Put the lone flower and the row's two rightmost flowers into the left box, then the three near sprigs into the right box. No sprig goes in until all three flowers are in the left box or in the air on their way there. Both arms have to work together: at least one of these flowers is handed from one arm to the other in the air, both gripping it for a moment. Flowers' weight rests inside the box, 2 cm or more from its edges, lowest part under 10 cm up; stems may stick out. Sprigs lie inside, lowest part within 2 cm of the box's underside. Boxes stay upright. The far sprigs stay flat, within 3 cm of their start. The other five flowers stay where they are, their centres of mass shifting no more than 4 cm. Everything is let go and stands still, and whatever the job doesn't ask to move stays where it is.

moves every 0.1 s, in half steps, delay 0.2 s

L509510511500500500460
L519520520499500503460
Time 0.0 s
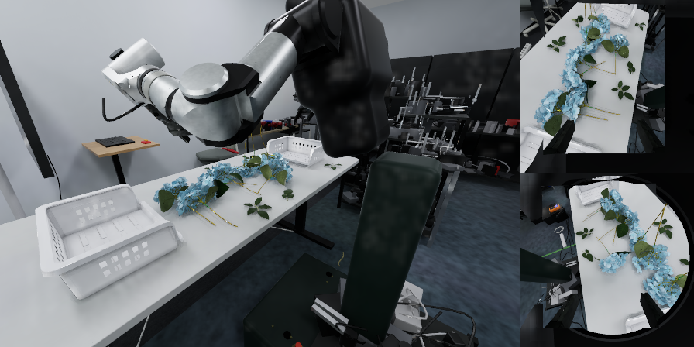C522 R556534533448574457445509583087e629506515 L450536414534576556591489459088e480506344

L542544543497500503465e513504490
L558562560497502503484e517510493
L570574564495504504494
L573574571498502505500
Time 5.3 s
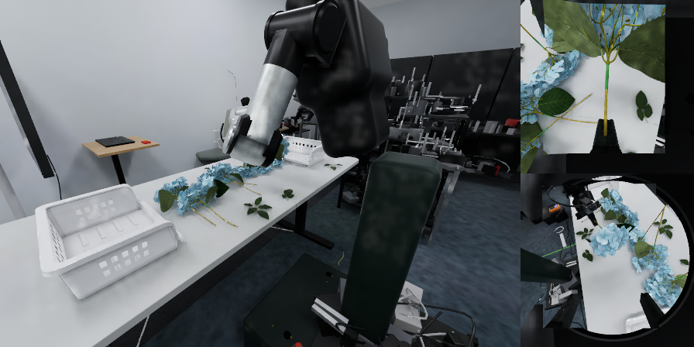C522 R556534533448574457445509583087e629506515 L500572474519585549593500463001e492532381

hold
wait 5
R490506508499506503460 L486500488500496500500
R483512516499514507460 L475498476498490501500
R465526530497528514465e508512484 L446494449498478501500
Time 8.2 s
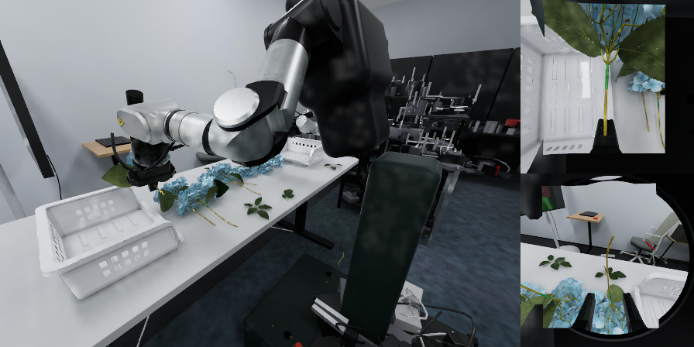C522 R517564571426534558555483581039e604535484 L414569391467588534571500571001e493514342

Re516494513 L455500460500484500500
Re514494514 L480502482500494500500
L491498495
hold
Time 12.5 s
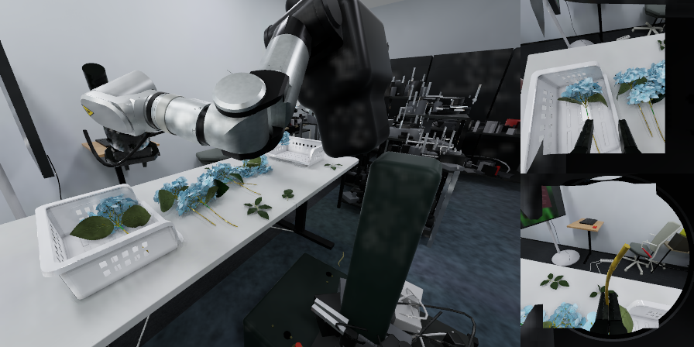C522 R510534582425534557554482582001e600530500 L408550392462574556583500556035e493510338

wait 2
R505500481501496502499 L510490513500504500500
R510498461499490503499 L519480525503508501500
R519496421500480504499 L539458551506518504500
R526494392500474504499 L555442570509526505500
R533498371498470505499 L565432583511530506500
R533496367499468507499 L566430585513532505500
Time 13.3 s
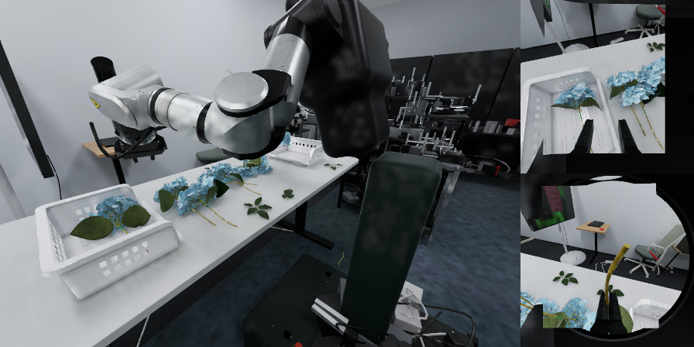C522 R513533571419532549546484587001e608530496 L414544399467572561588500548035e494510337

R533498365496466506499 L567430589512532504500
R531498366496466506499 L566428590512532504500
R505498372496468506499e548484460 L568428591512534504500
R479502377493468505499e516498472 L570430590512534504500
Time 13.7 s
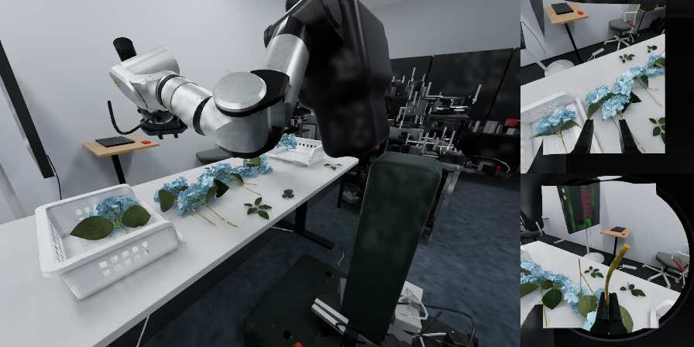C522 R518531548409529531528487595001e624528488 L426532414478566572595499531035e493510338

R443498383492466508499 L575444592514534503500
R421500388494466507499 L580458592513534501500
R408496389492466508499 L589474593513532499500
R406496390492466508499 L594482595513532499500
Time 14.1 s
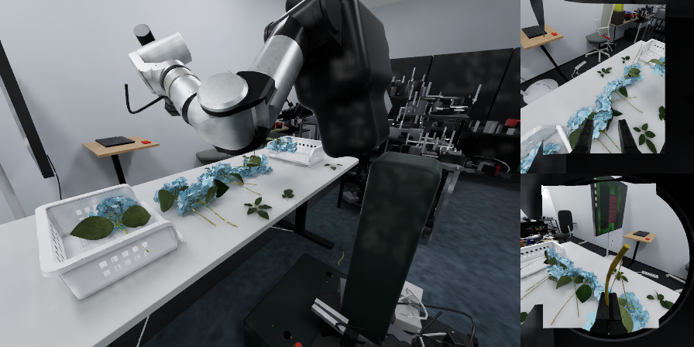C522 R512531521403525505503492600001e627527484 L442518434497557582600498505035e486510343

R407496391494466507499 L596486596514534498500
R407496391494464507499 L594488595514534498500
R410494394492466506499 L592488592514532496500
R414494397492468506499 L588488587512530497500
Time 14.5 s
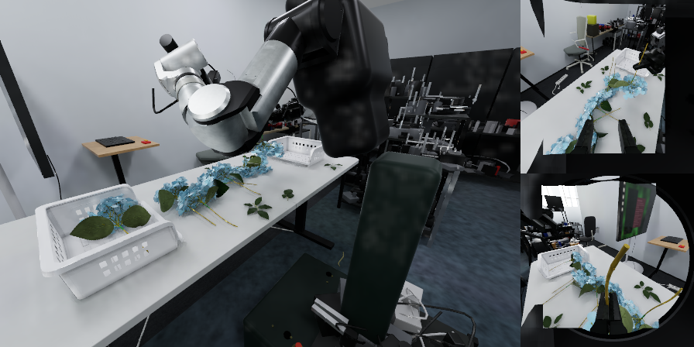C522 R494531499404521481480496598001e614531488 L461515453517549585598498482035e481513351

R436494420495476504499 L566490564508522499500
R458494446496484502499 L544492544506516498500
R478496474498492501499 L518498523504508498500
R491496489e493496509 L506498508
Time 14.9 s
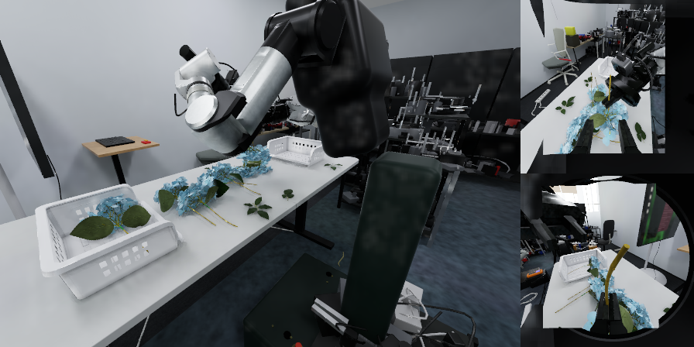C522 R480531483409518463462499593001e600534491 L476513468533543584593498464035e477517362

R498498494e501496508
hold
hold
hold
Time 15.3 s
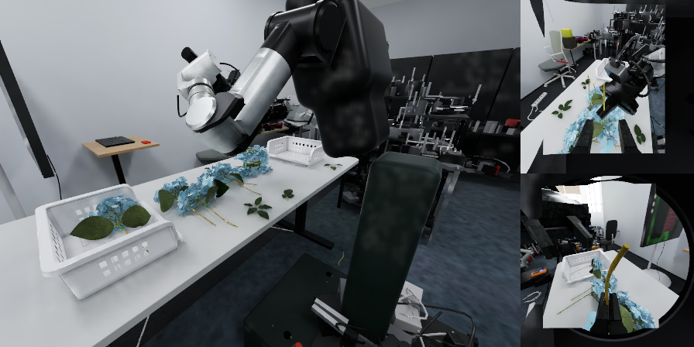C522 R478531480410517461460500592001e597533493 L477513470535542584592498462035e476518365

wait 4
L503506507
L504508516
L508516529
L512522540
L517526545
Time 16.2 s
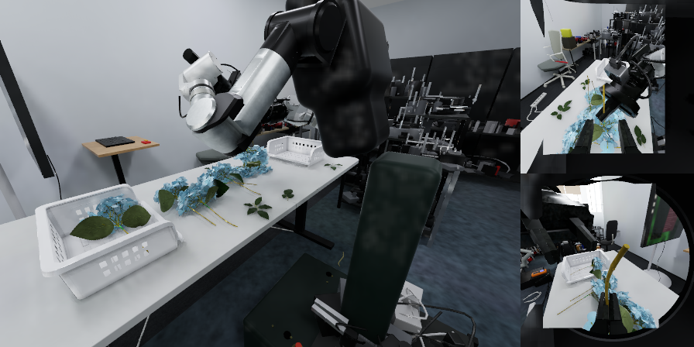C522 R478531480410517460460500592001e597533493 L478514472535542584592498462035e476518367

L516524543501502502500
L514518538
L513514531
L509510522
